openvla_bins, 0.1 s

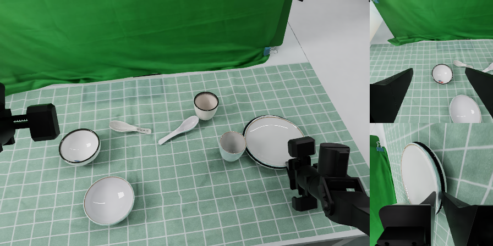R 284 116 792, -15 -19 97, 14 97 21, 7. L -325 -9 570, -10 -23 97, 99 -10 8, 86. Camera 758, 0 -57 -82

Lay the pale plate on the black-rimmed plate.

128 129 127 127 128 128 57 128 128 128 128 128 128 255
